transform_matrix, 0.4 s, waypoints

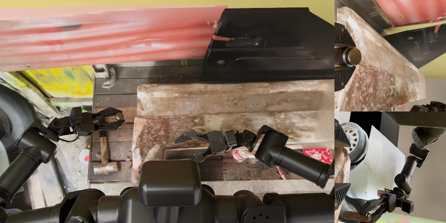R 214 -47 300, -16 97 -21, 98 17 5, 65. L 372 183 245, 31 -86 -40, -95 -31 -6, 34. Camera 11 1 1297, 34 -1 -94, -3 -100 0
right matrix: -0.088 0.984 -0.155 0.214 0.197 0.170 0.965 -0.047 0.976 0.055 -0.209 0.300; gripper: 0.065
left matrix: 0.073 -0.948 0.310 0.372 -0.399 -0.312 -0.862 0.183 0.914 -0.061 -0.401 0.245; gripper: 0.034

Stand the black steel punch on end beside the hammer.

right matrix: -0.089 0.984 -0.154 0.214 0.198 0.169 0.965 -0.048 0.976 0.055 -0.210 0.300
left matrix: 0.159 -0.920 0.358 0.301 -0.402 -0.391 -0.828 0.214 0.902 -0.012 -0.432 0.108; gripper: 0.000
